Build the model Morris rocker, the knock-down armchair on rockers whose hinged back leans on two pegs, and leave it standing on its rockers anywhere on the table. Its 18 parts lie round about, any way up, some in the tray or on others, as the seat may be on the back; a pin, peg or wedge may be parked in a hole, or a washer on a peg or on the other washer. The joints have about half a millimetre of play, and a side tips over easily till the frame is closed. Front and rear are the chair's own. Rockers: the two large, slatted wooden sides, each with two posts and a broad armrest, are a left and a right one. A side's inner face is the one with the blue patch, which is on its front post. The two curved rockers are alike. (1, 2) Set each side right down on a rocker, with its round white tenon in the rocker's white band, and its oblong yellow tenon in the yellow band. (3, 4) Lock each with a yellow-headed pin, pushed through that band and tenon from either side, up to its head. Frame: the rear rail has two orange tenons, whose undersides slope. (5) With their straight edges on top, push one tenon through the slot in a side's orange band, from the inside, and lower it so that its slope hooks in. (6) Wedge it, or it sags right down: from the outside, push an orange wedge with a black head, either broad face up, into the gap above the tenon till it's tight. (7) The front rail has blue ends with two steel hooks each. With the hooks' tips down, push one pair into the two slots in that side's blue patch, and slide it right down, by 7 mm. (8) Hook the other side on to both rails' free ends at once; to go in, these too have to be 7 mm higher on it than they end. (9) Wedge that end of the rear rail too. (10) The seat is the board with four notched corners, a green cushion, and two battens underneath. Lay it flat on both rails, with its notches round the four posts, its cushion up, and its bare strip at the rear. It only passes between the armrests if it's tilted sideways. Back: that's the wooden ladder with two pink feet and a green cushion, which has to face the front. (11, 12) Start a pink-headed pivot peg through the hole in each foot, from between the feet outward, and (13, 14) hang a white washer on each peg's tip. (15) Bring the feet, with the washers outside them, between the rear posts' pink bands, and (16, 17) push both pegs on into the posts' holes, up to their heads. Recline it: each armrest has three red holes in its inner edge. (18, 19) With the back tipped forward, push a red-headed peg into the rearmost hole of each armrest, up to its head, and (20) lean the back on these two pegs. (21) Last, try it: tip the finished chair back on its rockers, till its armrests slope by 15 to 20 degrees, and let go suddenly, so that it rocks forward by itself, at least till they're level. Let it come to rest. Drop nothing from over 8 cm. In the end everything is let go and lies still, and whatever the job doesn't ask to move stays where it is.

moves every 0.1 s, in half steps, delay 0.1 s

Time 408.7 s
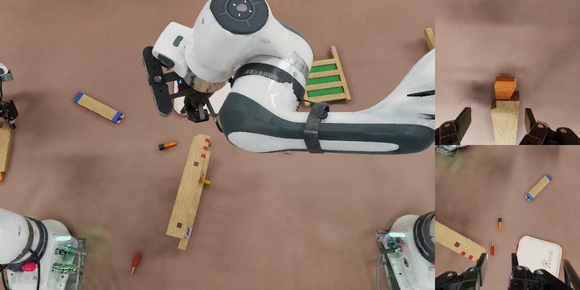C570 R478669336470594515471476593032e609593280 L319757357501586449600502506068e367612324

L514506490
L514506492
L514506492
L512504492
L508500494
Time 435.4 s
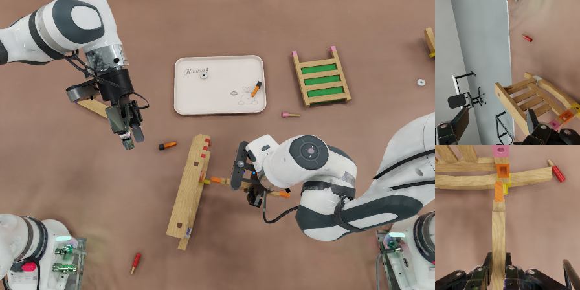C570 R517739305476597505523501597017e608594280 L448691316521555419508581558073e379592286

R486518506 L494504454536542498500
R488512502 L494506456534542496500
R490506498 L496506462534542494500
R492502498 L498508466534542494500
R494502498 L500508470534542492500
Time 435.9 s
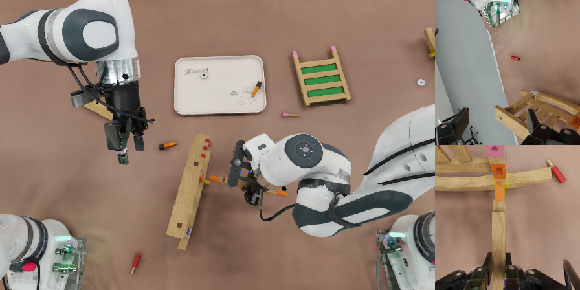C570 R515741306476597505523501597017e605595282 L447691309500570429527569567073e375590279

R496502500 L502506474532544492500
R498504500 L504506476532544490500
R500504498 L506506480532544490500
R502504498 L510506482532544488500
R504502498 L512506482532546488500
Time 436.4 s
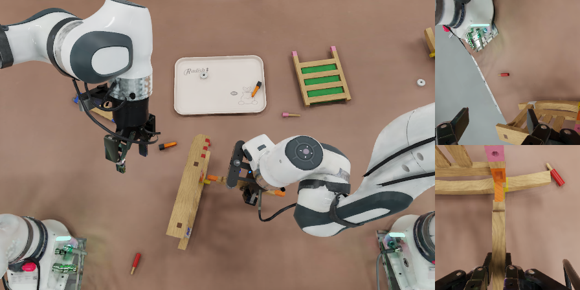C570 R514741306474596506524500597017e604595282 L447692306485582445549555568073e372589274

R504500498 L516506482530546486500
R504498500 L518504482530546486500
R504498500 L520504484528546484500
R504498500 L522504484528546484500
R504498500 L524508484528546484500
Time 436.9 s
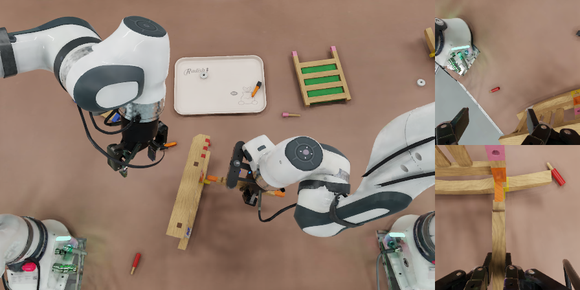C570 R514742306474596506524500597017e604595282 L451692305478591465571540558073e369589270

R504498500 L526510482528546484500
R504498500 L530514480528548484500
R504498500 L532516478526548484500
R502496500 L534518476526548482500
R502496500 L536520474524548482500
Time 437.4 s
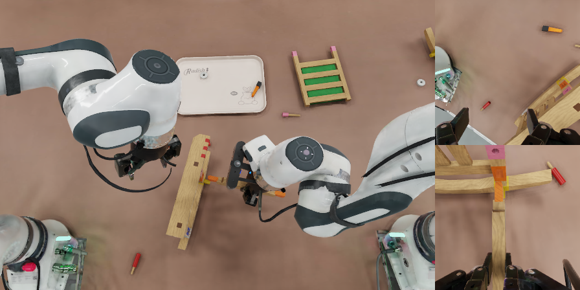C570 R515742306474596506524500597017e604595282 L457694303478597487588525540073e367589266

R502496500 L536520472524548482500
R502496500 L536520470524548482500
R502496500 L538520466524548482500
R502496500 L538520462522550482500e474504470
R502496500 L538520458522550482500e476504472
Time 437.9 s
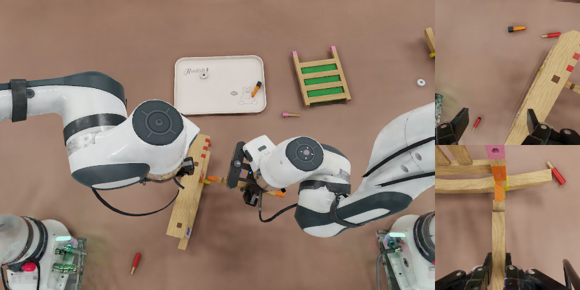C570 R515742306474596506524500597017e604595282 L465698298487599507598512514073e365589264

R502496500 L536520460522548482500
R502496500 L522514472516534486500
R502496500 L518514474514528488500
L516512476512526490500
L516512476510524490500
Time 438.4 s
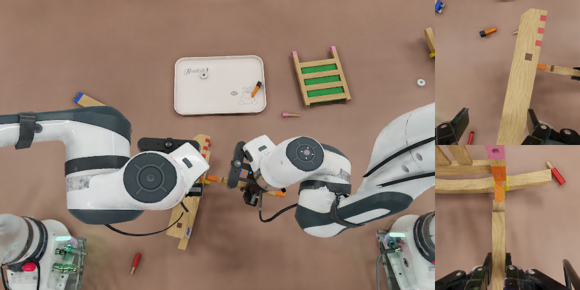C570 R515742306474596506524500597017e604595282 L471702293496598519600505492073e364590261

L514512474508522490500
L510508478506516492500
L508508482506514492500
L508506482506514492500
L508508480506514492500
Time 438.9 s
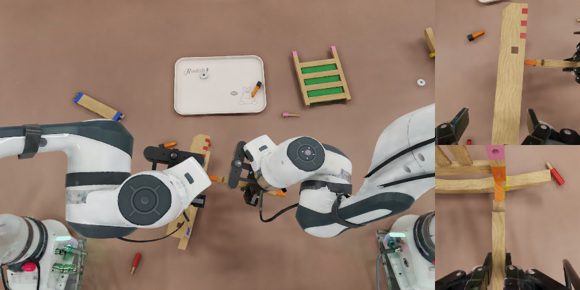C570 R515741306474596506524500597017e605595282 L473704291501597523598503482073e364590261

L508510478506514492500
L506508480506512494500
L504504484504508494500
L502500488502506496500
L502500490
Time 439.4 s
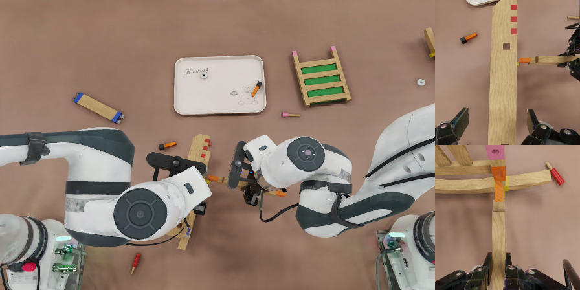C570 R515741306474596506524500597017e605595282 L474705289504597525597502477073e364590260

L502498490
L502498490
L500498492
L498498494
L496498498
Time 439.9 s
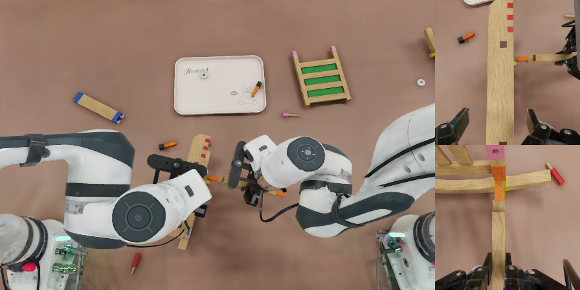C570 R515741306474596506524500597017e605595282 L475705288505597525597501475073e363590260

hold
hold
hold
hold
hold
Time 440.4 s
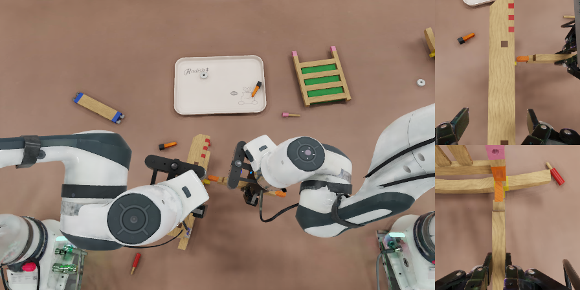C570 R515741306474596506524500597017e605595282 L474705288506597525597500475073e362590260

hold
L502510502
L502518502
L502532506
L504540508
L506538510
L508540512
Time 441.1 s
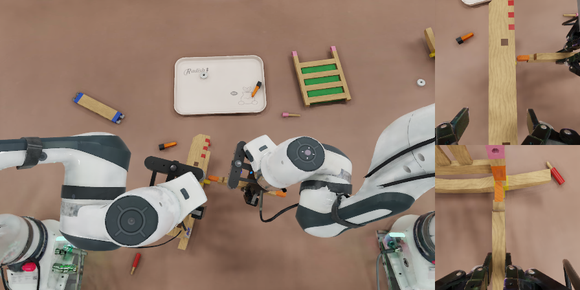C570 R515741306474596506524500597017e605595282 L473708288507596526596500473073e363590260

L510538514498494500500
L512536514498494500500
L510532514498492500500
L510530512500492500500
L510530512500494500500
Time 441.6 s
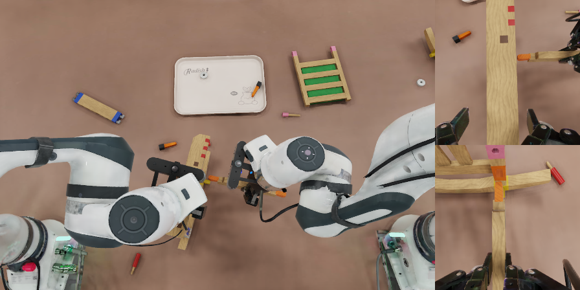C570 R515741306474596506524500597017e605595282 L473712289507596525596500473073e365589261

L510528512500494502500
L510524510498494502500
L510522510498494502500
L510518508498494500500
L510514508498494500500
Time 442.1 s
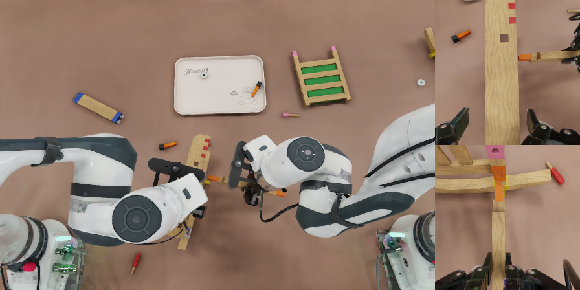C570 R515741306474596506524500597017e605595282 L474715289507596525596500473073e367589262

L510512508500494500500
L508512508500494502500
L508512508500494502500
L508512506
L510508504
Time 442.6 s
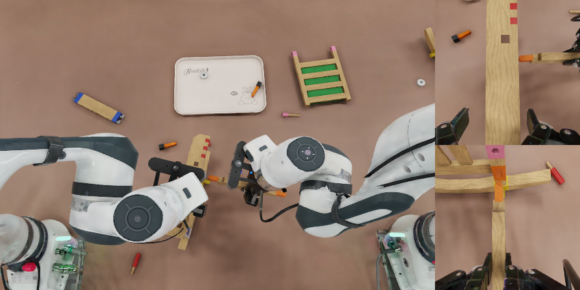C570 R515741306474596506524500597017e605595282 L473716290507596526597500475073e369589262

L510502500
L510498500
L506496500
L502496500
L496496500
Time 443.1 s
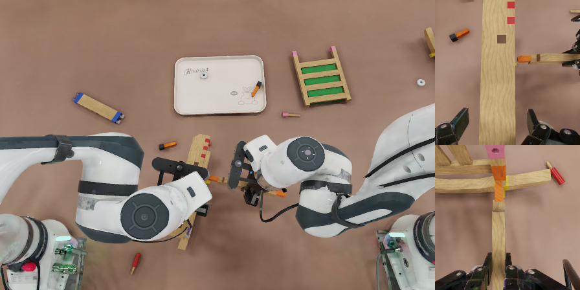C570 R515741306474596506524500597017e605595282 L475717290506597525597500475073e371589263

L494498500
L494498500
L494498502
L494498502
L494498500
L496498500
L496496500
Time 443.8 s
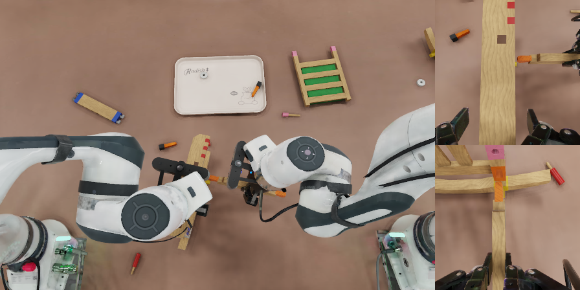C570 R515741306474596506524500597017e605595282 L475717290506597525597501476073e371589263

L498496500
hold
L498496500500500498460
L498496500500500498460
L498496500500500498460
L498498500500500498460
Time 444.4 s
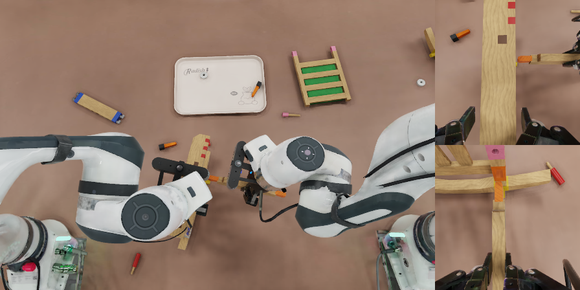C570 R515741306474596506524500597017e605595282 L475716291506597525597500476045e371589263

L498498500500500500460
L498500500500500500460
L498500500500500500460
L498500500500500500460
hold
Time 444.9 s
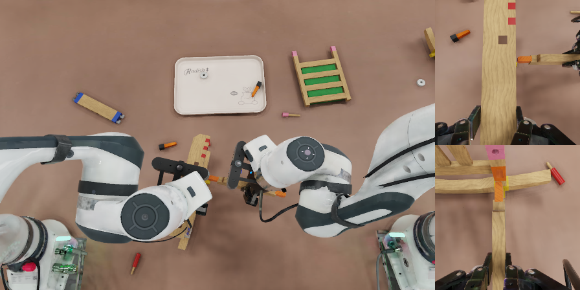C570 R515741306474596506524500597017e605595282 L475716291506596526597500476044e371589263

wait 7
R496500500
R494500500
R492500502
R490500502
R490502502
R488504504
R488504504
R488506506
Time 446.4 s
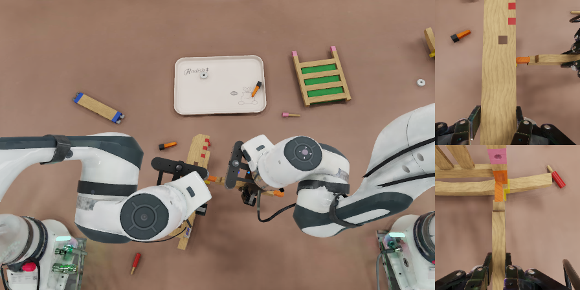C570 R513741306474596506523500597017e604595282 L475716291506596526597500476044e371589263

R490504506
R490504506
R492504508
R494504508
R494506508
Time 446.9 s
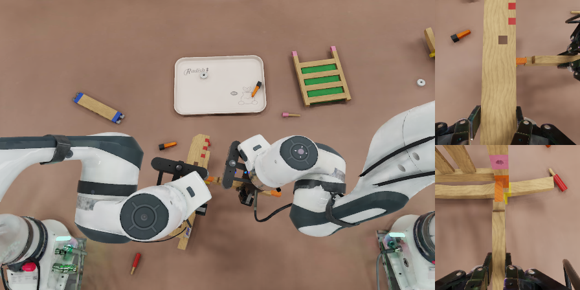C570 R511741306474596506523500597017e603596282 L475716291506596526597500476044e371589263

R496506508
R496506508
R496506506
R498506506
R498504504
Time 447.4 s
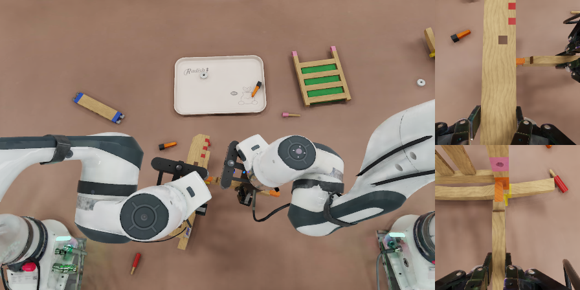C570 R511741306474596506523501597017e602596283 L475716291506596526597500476044e371589263

R498502506
R498500506
R498498508
R500498508
R500498510
R502500510
